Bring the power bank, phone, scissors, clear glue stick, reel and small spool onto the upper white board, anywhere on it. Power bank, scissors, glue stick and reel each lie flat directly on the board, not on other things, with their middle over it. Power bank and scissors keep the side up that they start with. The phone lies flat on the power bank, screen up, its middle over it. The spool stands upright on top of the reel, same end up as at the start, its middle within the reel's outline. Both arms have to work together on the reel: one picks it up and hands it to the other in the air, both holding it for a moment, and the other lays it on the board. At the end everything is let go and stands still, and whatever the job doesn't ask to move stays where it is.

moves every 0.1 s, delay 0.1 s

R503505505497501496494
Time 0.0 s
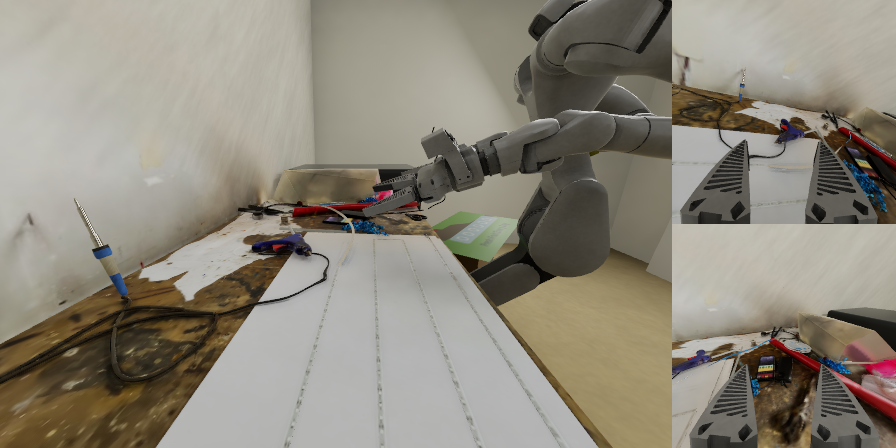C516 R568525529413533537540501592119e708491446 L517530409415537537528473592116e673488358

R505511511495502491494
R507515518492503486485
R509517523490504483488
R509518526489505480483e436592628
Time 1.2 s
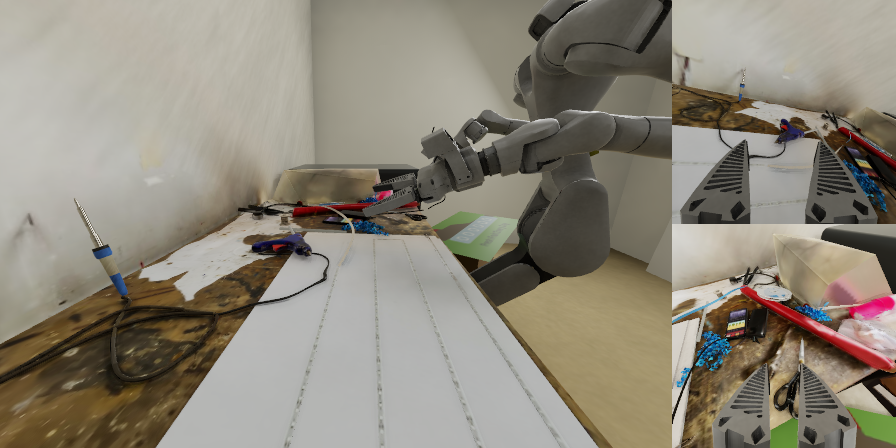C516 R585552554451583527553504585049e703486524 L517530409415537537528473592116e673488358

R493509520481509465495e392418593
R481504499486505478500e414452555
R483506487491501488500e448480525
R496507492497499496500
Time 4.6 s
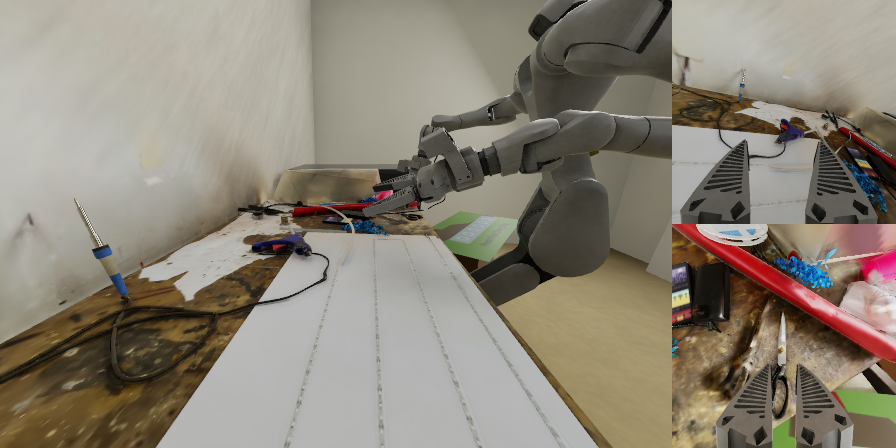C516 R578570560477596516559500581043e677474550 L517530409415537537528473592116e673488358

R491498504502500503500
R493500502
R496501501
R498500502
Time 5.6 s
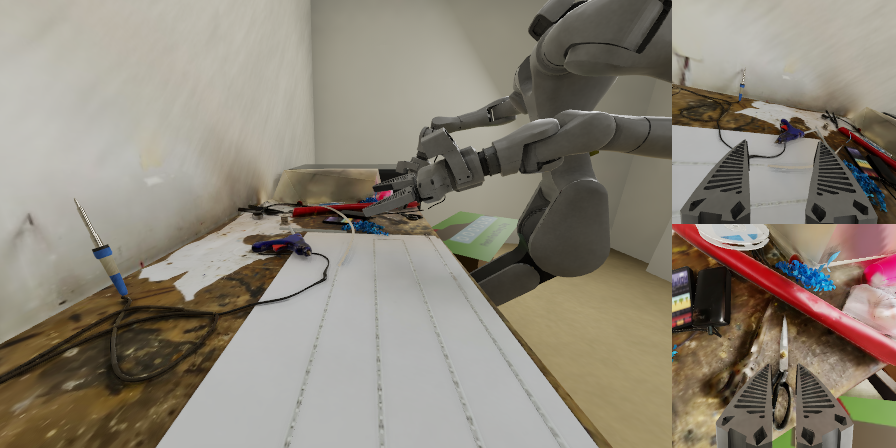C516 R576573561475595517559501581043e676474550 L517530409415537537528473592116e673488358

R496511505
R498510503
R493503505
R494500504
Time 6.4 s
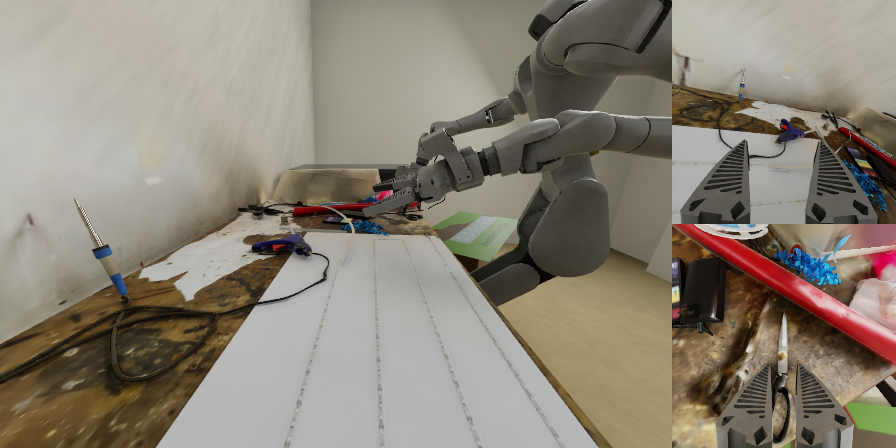C516 R575577562475595517558501582043e675475550 L517530409415537537528473592116e673488358

hold
hold
R499500501
R498499502
R498498501500500500460
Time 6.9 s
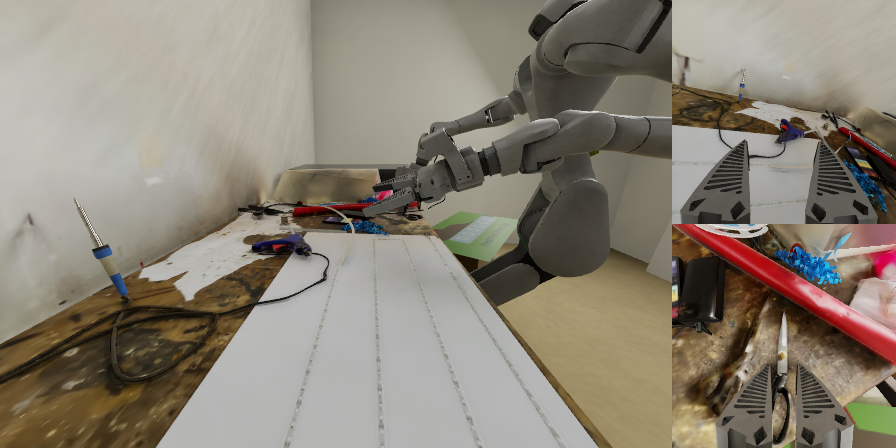C516 R575577562475595517558500582043e675474550 L517530409415537537528473592116e673488358

R499498500500500500460e500505499
R501500499500500500478e501505499
R500500499500500500486
R501500499500500500486
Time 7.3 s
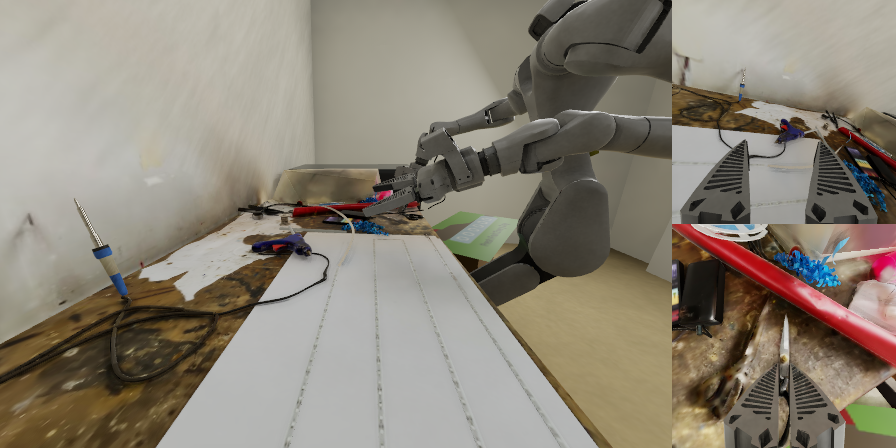C516 R575577563475595518558500581016e675475550 L517530409415537537528473592116e673488358

R501500499500500500486
hold
hold
hold
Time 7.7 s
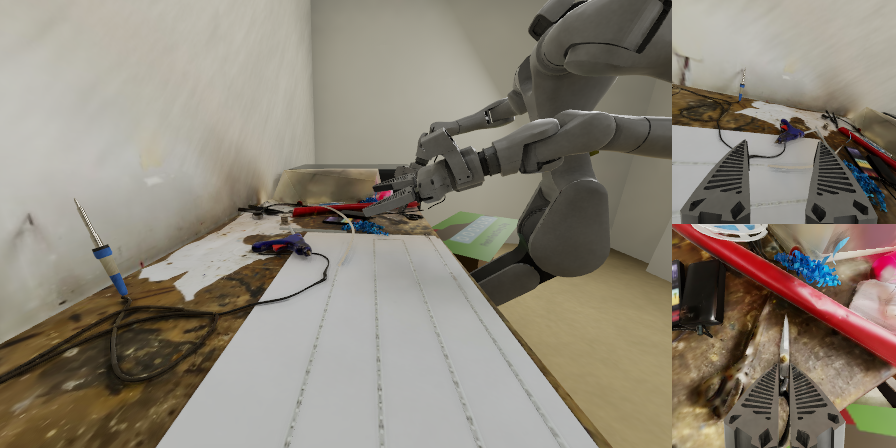C516 R575577562474595517558501581016e675476550 L517530409415537537528473592116e673488358

hold
R501492500
R501484500
R500481497499498499490
R500479497499497499490
R499477500499497500490e498505499
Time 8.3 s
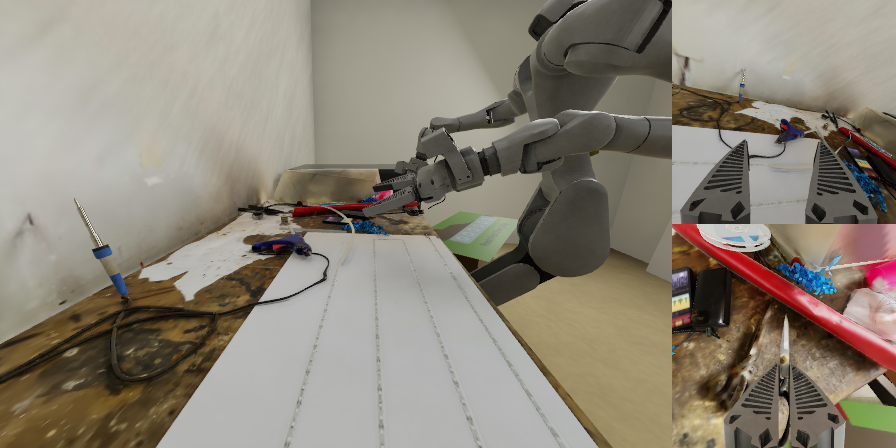C516 R574569563474595517556500583016e675477550 L517530409415537537528473592116e673488358

R498478500499496500490e498504500
R497486501
R497494501
R499498499
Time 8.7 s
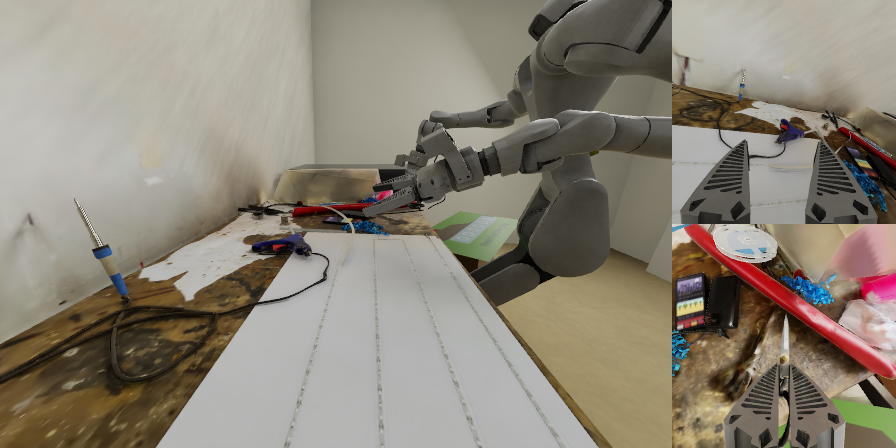C516 R574564563474595516553500585016e675477550 L517530409415537537528473592116e673488358

R499498500
R498498499
R498499499
R498499499
R499499499
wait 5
R490496498500498500490
R482492498500496500490
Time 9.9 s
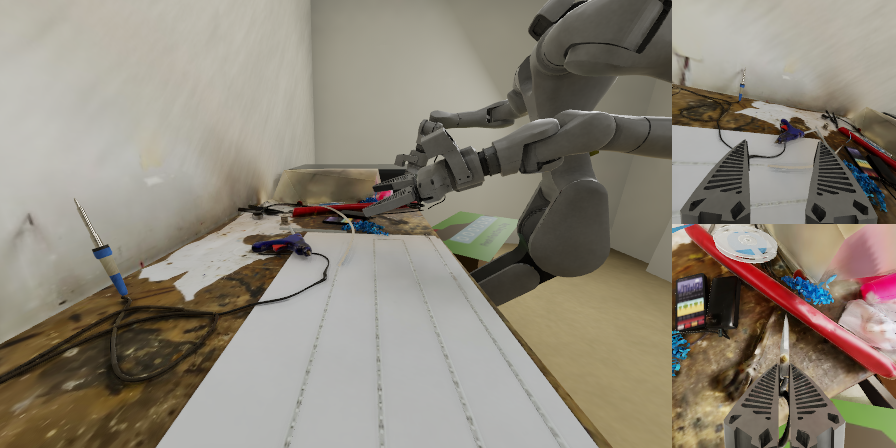C516 R573563562474595515552501585016e673476551 L517530409415537537528473592116e673488358

R481491500501496501490
R479487503501497502490
R481488500501497501490
R476482502502497503490
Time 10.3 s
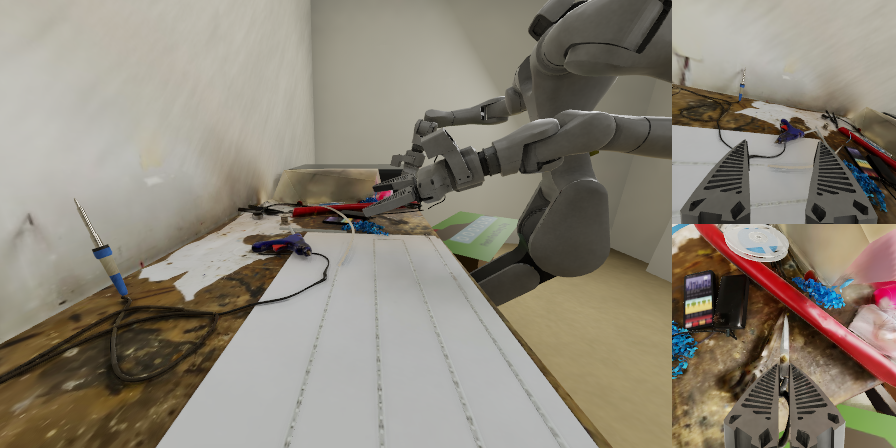C516 R569563560476596513548500588016e668475553 L517530409415537537528473592116e673488358

R474481502502496503490e482511503
R478486500501496502490e480517502
R472484498500496503490
R476488496500496501490
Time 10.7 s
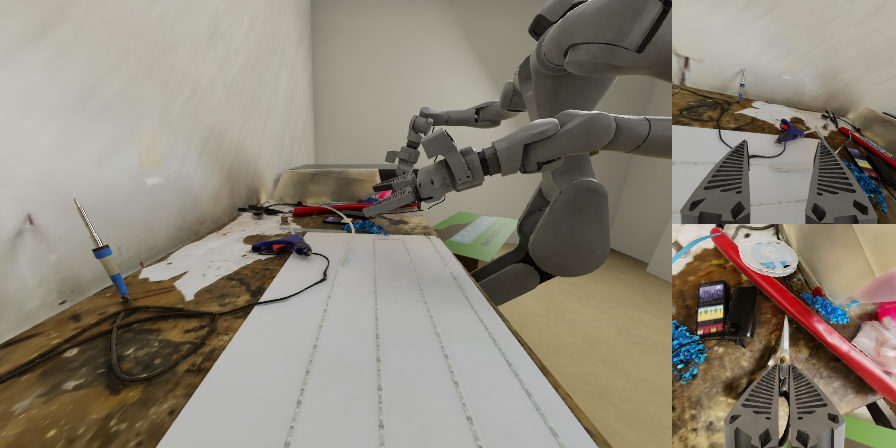C516 R562560559474596512543500590016e661478555 L517530409415537537528473592116e673488358

R473485495501495502490
R469480496501495503490
R471484493501495502490
R468482493501495503490
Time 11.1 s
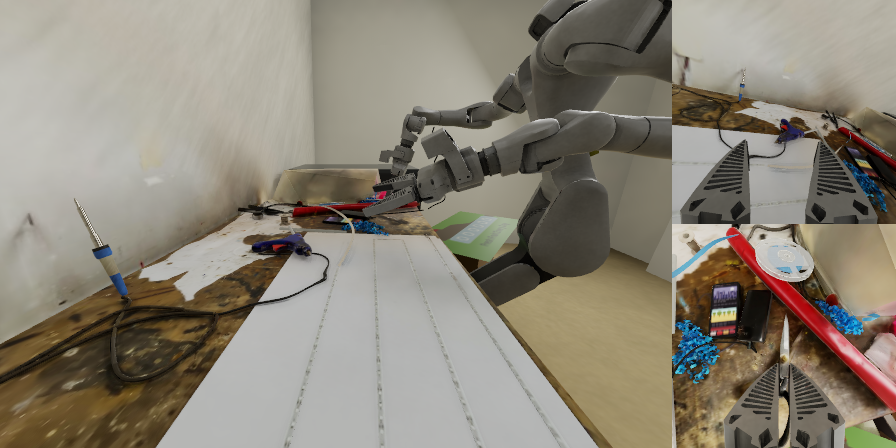C516 R554558555474596510536501593016e653477557 L517530409415537537528473592116e673488358

R467482488501494503490
R471488481501494502490
R467486476502494503490
R465487471502494503490
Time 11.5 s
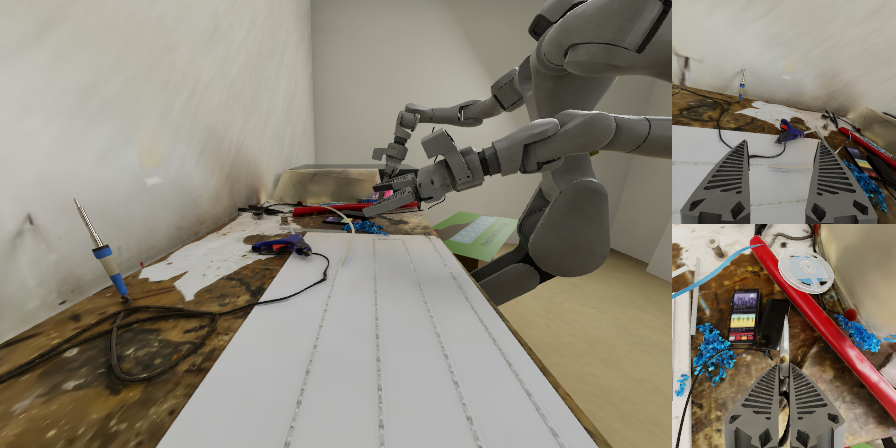C516 R545556546473596507528501596016e643474558 L517530409415537537528473592116e673488358

R464487463501494503490
R465490457501494503490
R469493451501494503490
R473495448501495502490
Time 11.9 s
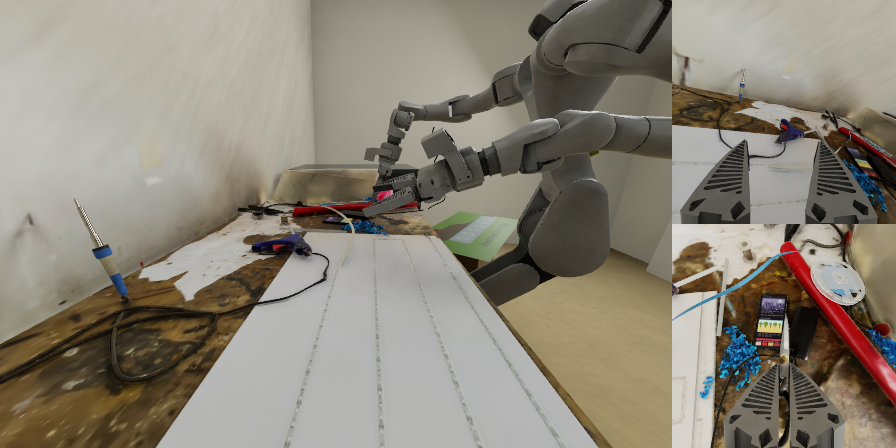C516 R534556529471596505520501598016e630469558 L517530409415537537528473592116e673488358

R475497447501496502490e461478495
R473496447501495503490
R476498445500495502490
R481504444500495501490
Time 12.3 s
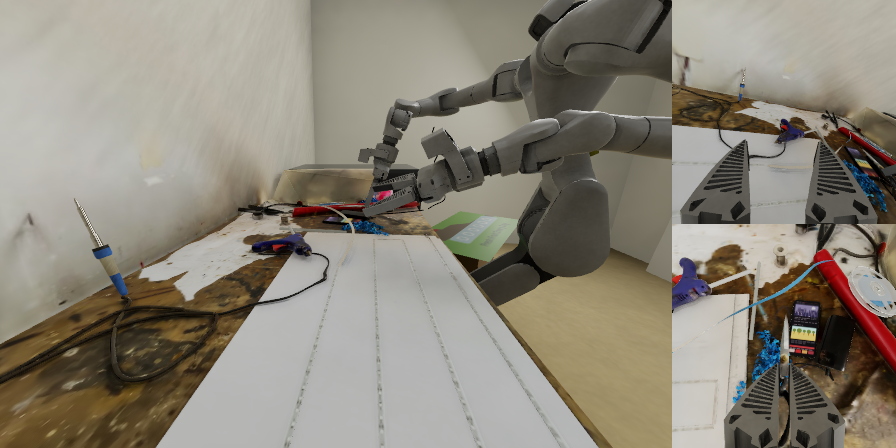C516 R526557507470595504514501599016e615463554 L517530409415537537528473592116e673488358

R480503446500495501490
R482505445500495500490e457490475
R482507446501496500490e458491471
R480504445500495501490
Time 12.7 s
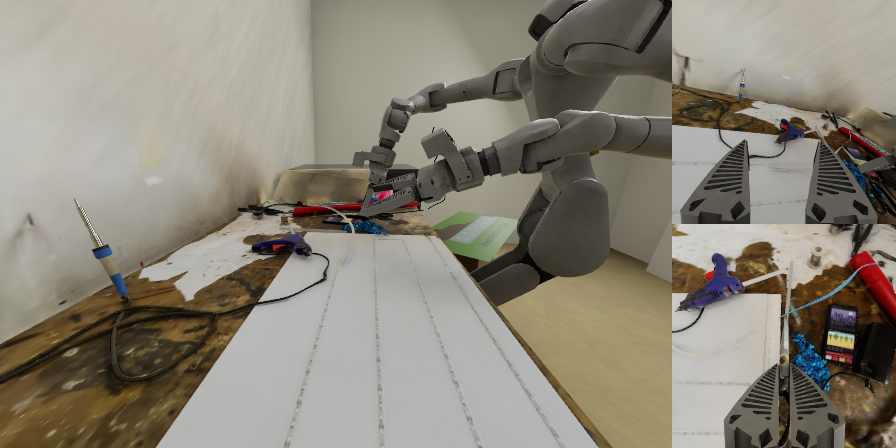C516 R519559485469595502508500600016e599461545 L517530409415537537528473592116e673488358

R483507448500495500490
R486510450500496500490
R491516462e476498472
R495522474500498500490e483496478
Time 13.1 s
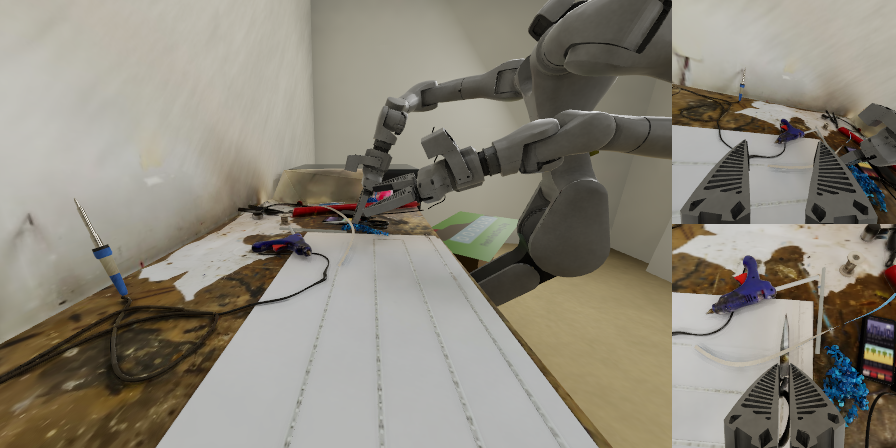C516 R513563467469595500503501600016e587462534 L517530409415537537528473592116e673488358

R494520488
R496521495
R500518499
R502513500e495488495
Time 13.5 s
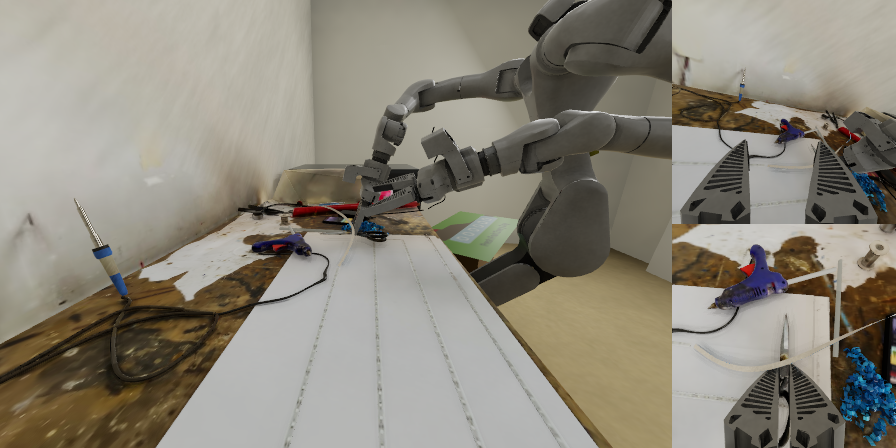C516 R512570463469595500502500600016e583461529 L517530409415537537528473592116e673488358

R500510501e493481495
R494502500
R496501500
R500502501e499495499
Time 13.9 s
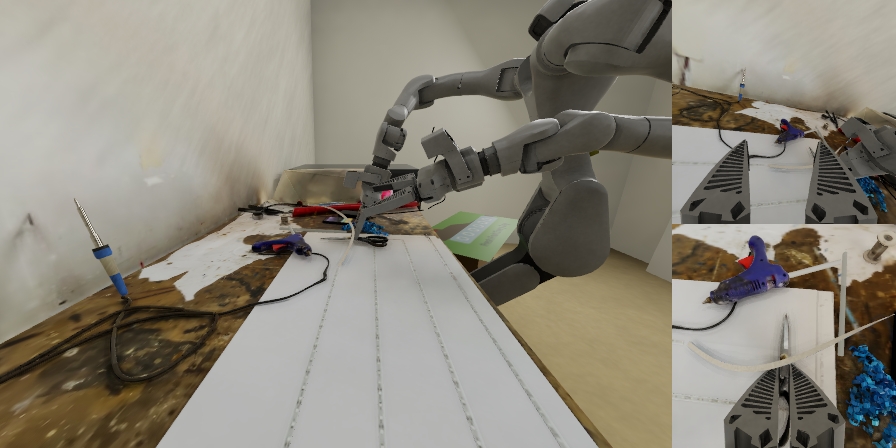C516 R512573463469595500501500600016e582458527 L517530409415537537528473592116e673488358

R500501502e499495499
hold
hold
hold
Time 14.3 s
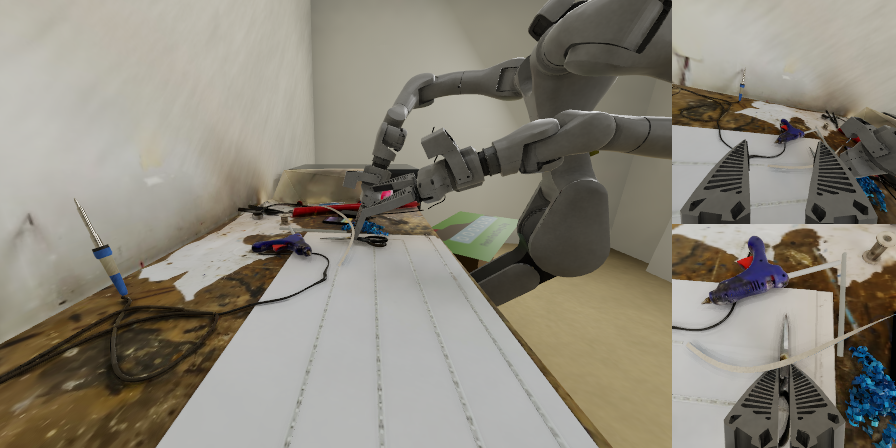C516 R512573463469595500502500600016e581457527 L517530409415537537528473592116e673488358

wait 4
R500501500500500500526
R500501500500500500526
R500500500500500500521
hold
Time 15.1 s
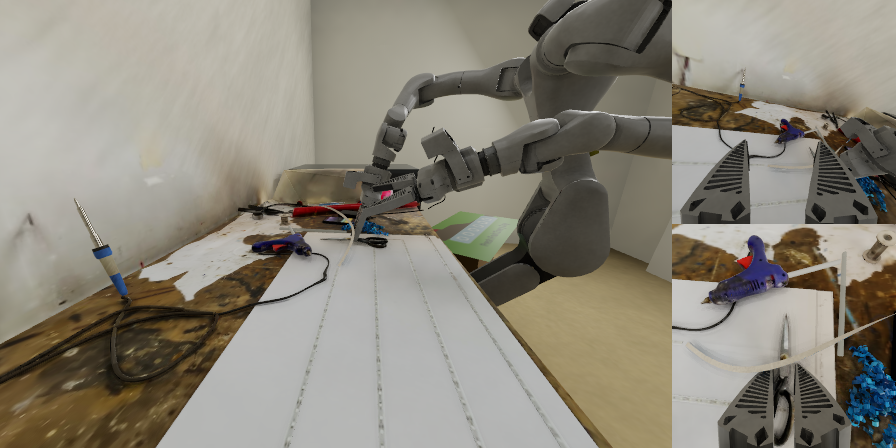C516 R512573463469595500502500600039e581457527 L517530409415537537528473592116e673488358

hold
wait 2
R501489500 L500499501504499498500
R502478500 L501499501507498496500
R495462506 L501497502512497493491e497506502
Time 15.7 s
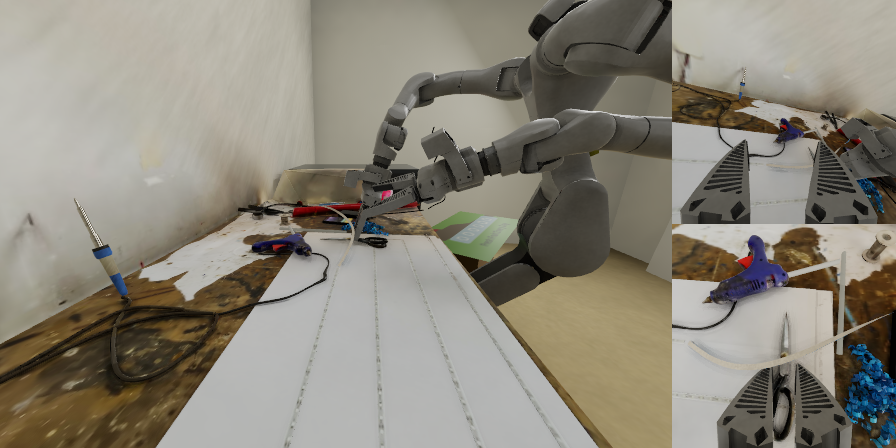C516 R512570463469595500502500600040e582453528 L518530409415538537526468591116e673489360

R491452511500501502500e503459506 L502496503515496491491e496509503
R478457523501503505500e505462507 L502496504516497491485
R465465532501505507500 L501496504517496490490
R461479538501506506500 L500495504517495490487e491518514
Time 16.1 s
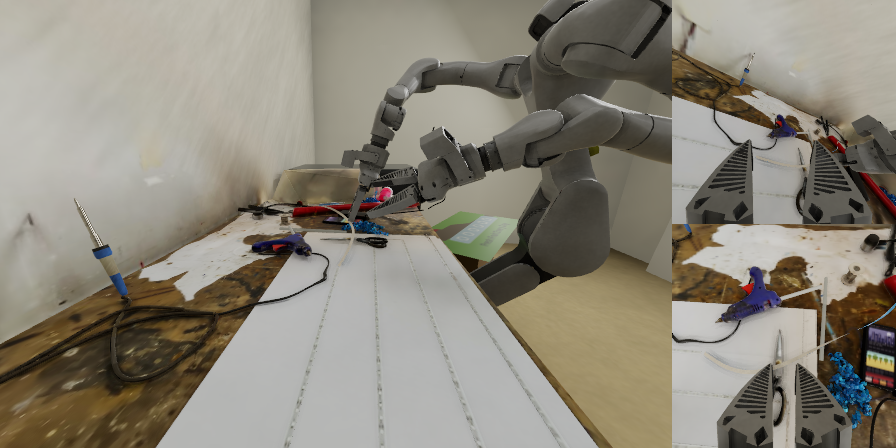C516 R505554470465594502506501600040e583444531 L519529410419541542515445582099e672492364

R461488540501505506500 L500494505517496491491e490514501
R460497541501505507500 L501498503516496491487
R461503541501506507500 L501498504516496490491
R465512538501506506494 L501498504516496490487e492506485
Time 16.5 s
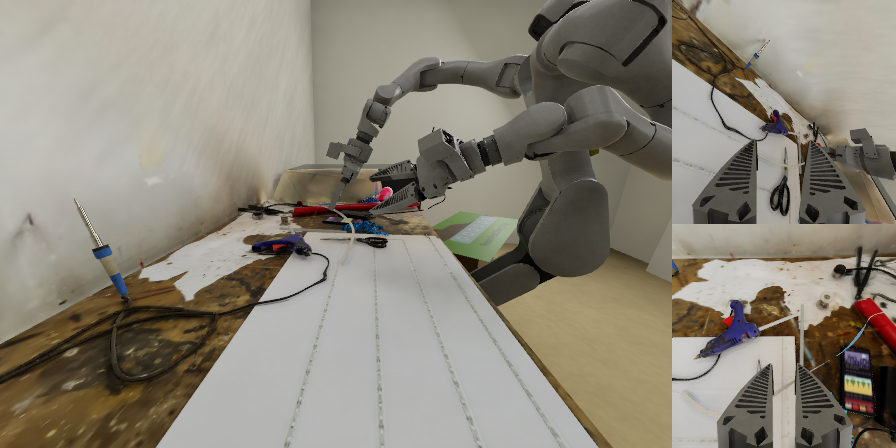C516 R489551486456590506514500599040e585444533 L520526412422541547500425566083e669497365

R466516536501505505494 L500498504516496491491e495497472
R475515527501504504500 L502500501516496490487
R483512518501503503500 L503500501516496489490
R492508508 L501500500516496489486e498490473
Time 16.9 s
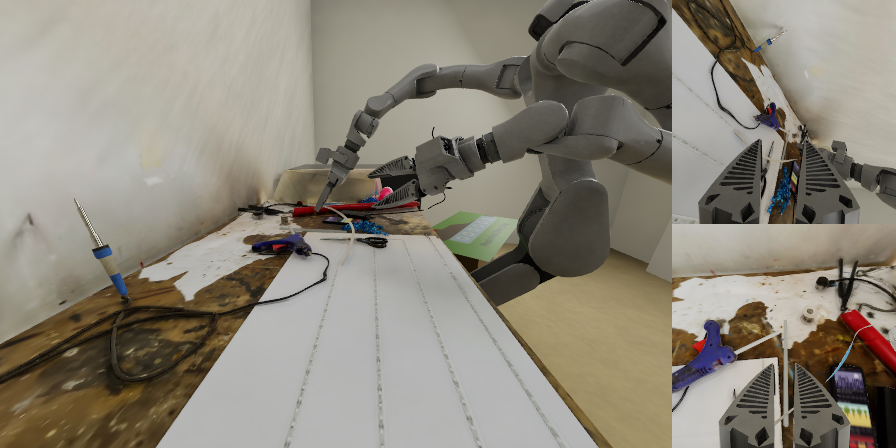C516 R478556498451587509520501598033e585448533 L520525414425539553486412545066e667497358

R498504503 L501499500516495490491e498485469
R500502501 L503502500515496490488
R499502501 L503502500515496490491
R499502501 L502501500511497492491e498490483
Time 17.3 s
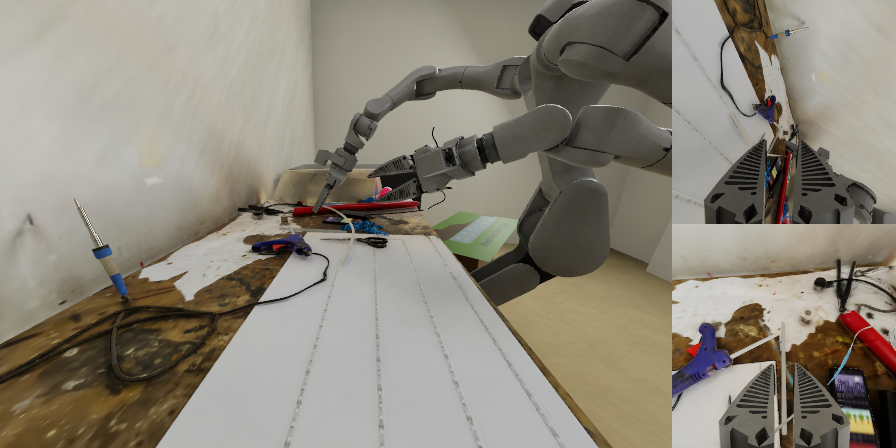C516 R477556498451586510520500598033e585450533 L521523415427536558471407522049e666494350

L501501500508498494500e498488480
L502502500504499496500
L501502500
hold
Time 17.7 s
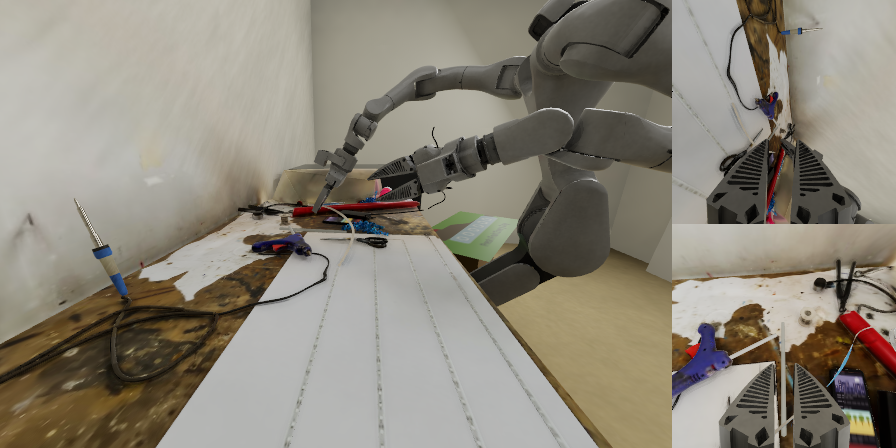C516 R477557499451586510520500598033e584451532 L521524415427536559466407515046e666491346

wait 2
R495508501
R489516501
R487524501
R486527500
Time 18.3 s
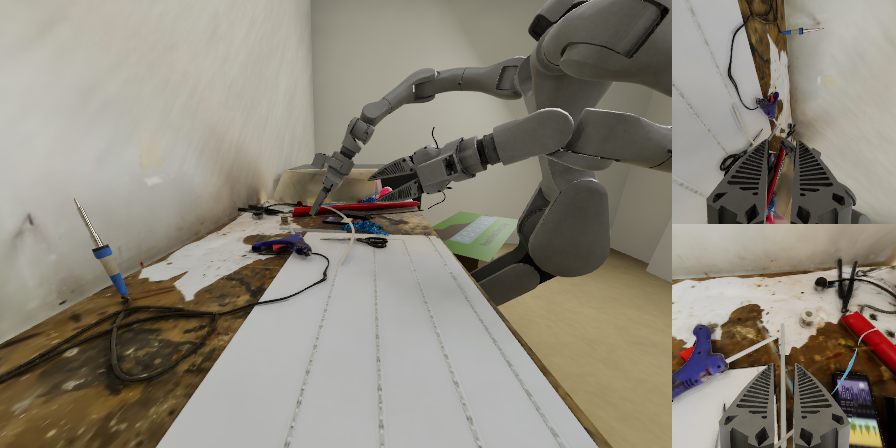C516 R473562499450586510520500598033e583454529 L521524415428536559466407515046e666491346

R487527500
R487526500
R490522500
R493519499
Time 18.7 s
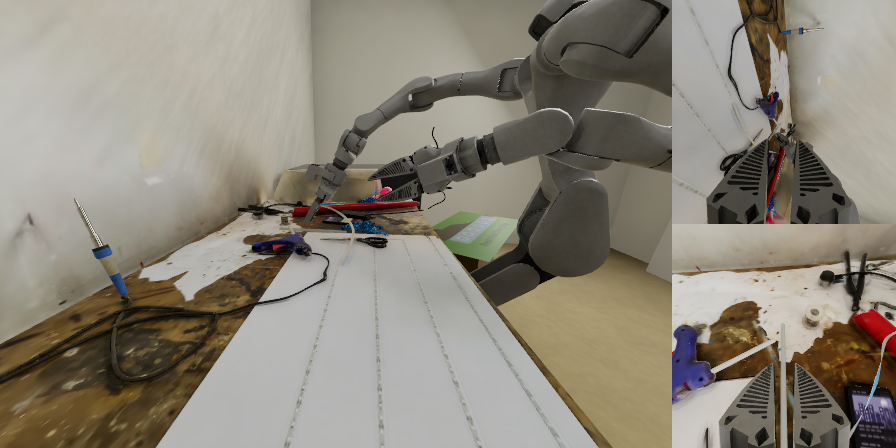C516 R467571500450586510520500598033e580462523 L521524415428536559466407515046e666491346

R496513499e499517491
R498509499e500513494
R499508500
R497506500
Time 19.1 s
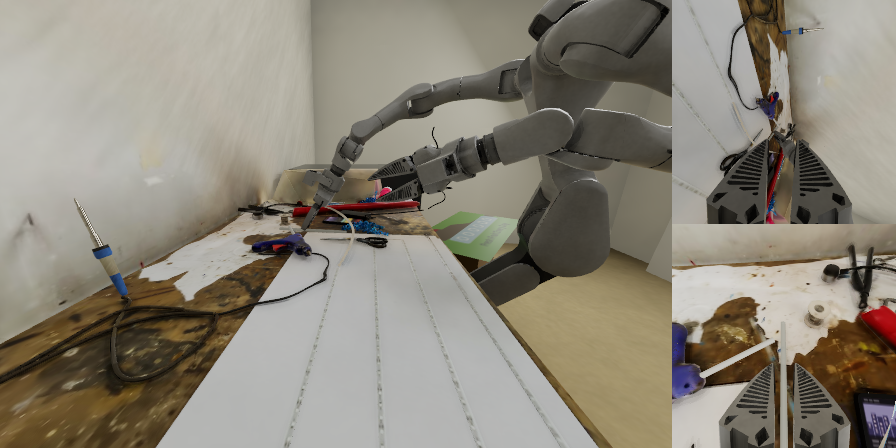C516 R465575501451586510520500598033e579467520 L521524415428536559466407515046e666491346

R498504498
R500502498
R501500499500499499467
R501500500500499500467
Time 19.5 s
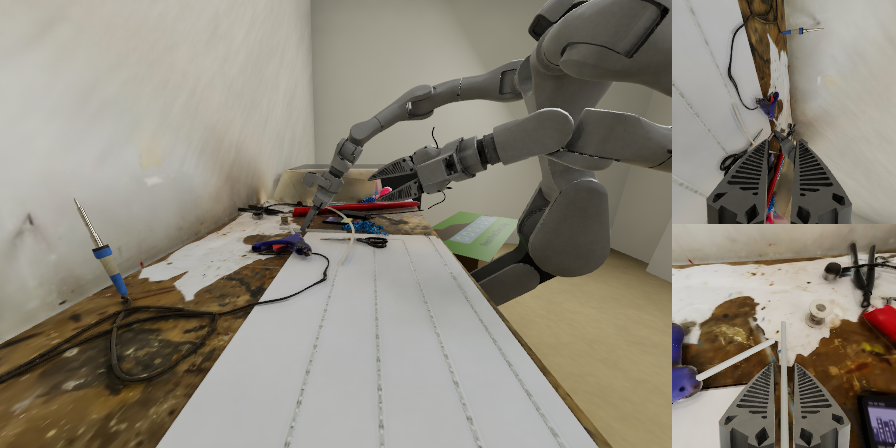C516 R465576500451587510520500598012e579469518 L521524415428536559466407515046e666491346

R500499500500500500488
R500499500500500500492
R500499500500500500492
R500500500500500500492
R500492502500502500492
R501483504500504500492
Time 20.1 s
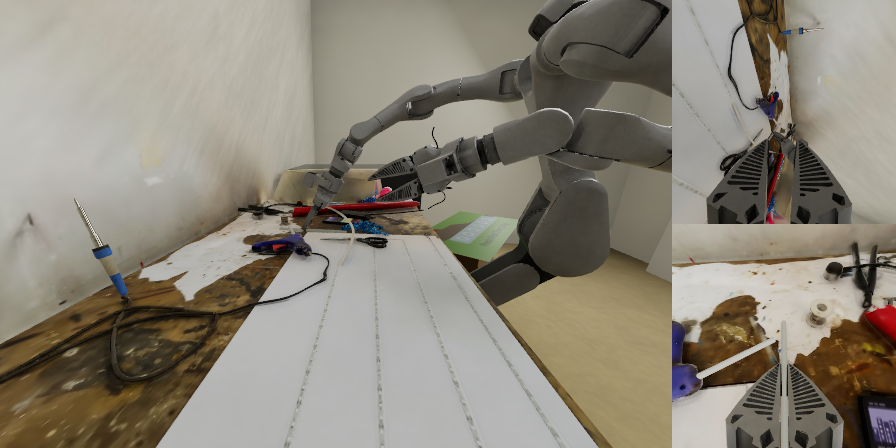C516 R465576500451587510520499598009e579467519 L521524415428536559466407515046e666491346

R499472503499503500492
R496464502
R497468501
R498473500
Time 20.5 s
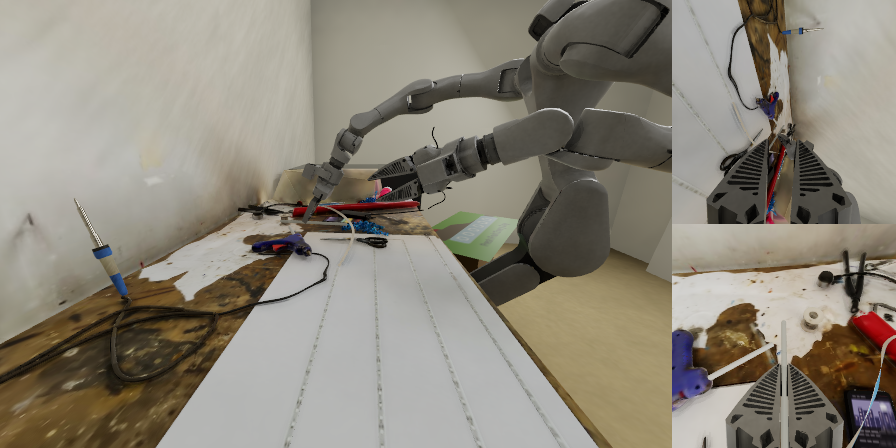C516 R465566501451587511522500598009e579463521 L521524415428536559466407515046e666491346

R499484500e502497504
R498492500e501502502
R502500502
hold
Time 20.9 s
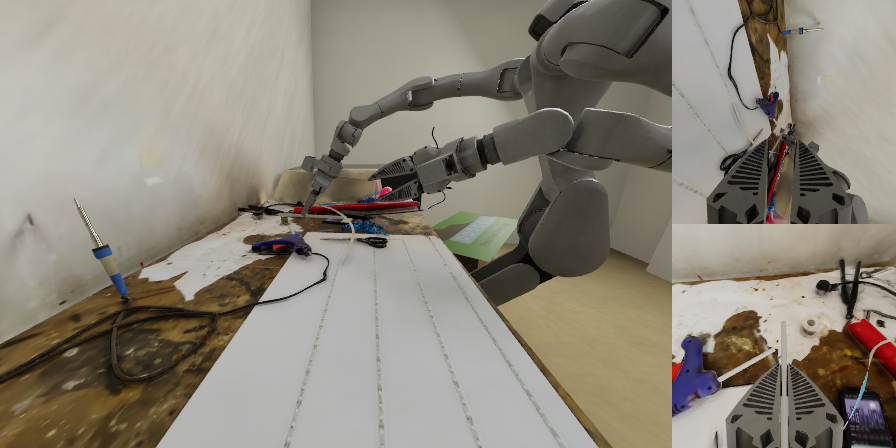C516 R465562501451587511522500598009e579461523 L521524415428536559466407515046e666491346

hold
hold
hold
R499498499
R499498499
